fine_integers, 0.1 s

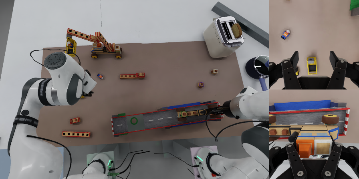R 341 -283 281, -1 -2 -100, 4 -100 2, 64. L 517 379 226, 0 0 -100, -100 -7 0, 68. Camera 324 140 934, 23 -2 -97, -5 -100 1
34149,-28316,28128,31190,644,-155,6404,51687,37918,22622,22940,-21431,20,6768

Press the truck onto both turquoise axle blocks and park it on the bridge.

33944,-28192,28277,31413,1474,173,2406,51693,37929,22610,22952,-21413,17,6834
